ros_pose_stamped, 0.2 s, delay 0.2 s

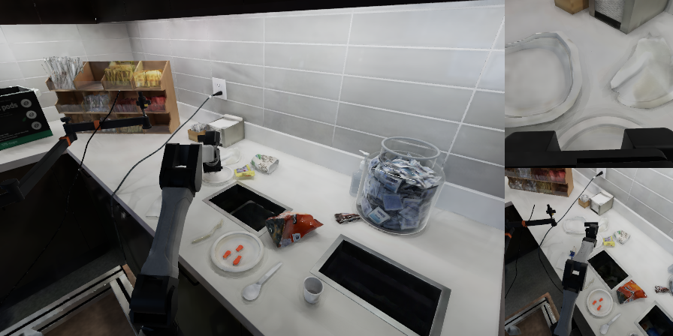R 474 466 14, 42 70 -57, 85 -52 -1, 21. Camera -54 -352 575, 60 63 -49, 72 -69 -2
pose: {position: {x: 0.4740, y: 0.4657, z: 0.0136}, orientation: {x: -0.774, y: -0.432, z: -0.401, w: 0.231}}
gripper: {position: 0.0205}

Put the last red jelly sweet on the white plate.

pose: {position: {x: 0.4724, y: 0.4769, z: 0.0067}, orientation: {x: -0.770, y: -0.438, z: -0.401, w: 0.234}}
gripper: {position: 0.0213}
